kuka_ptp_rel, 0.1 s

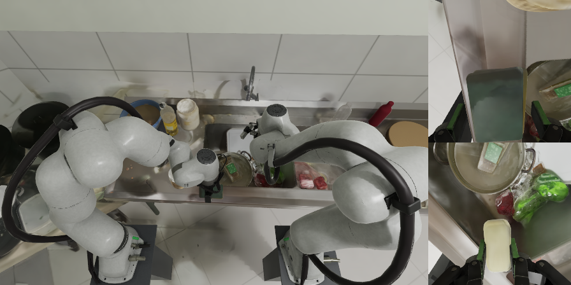R joints 21 -13 2 -158 1 145 -32, 356 -240 128, 0 -1 -100, 83 -55 0, 35. L joints -30 15 -25 -147 19 160 -155, 233 6 21, 0 -1 -100, 100 -7 0, 90. Camera -183 -40 1129, 53 2 -85, 1 -100 -2

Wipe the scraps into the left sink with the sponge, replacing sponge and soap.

R: GRIP(0.0)
L: GRIP(86.8)
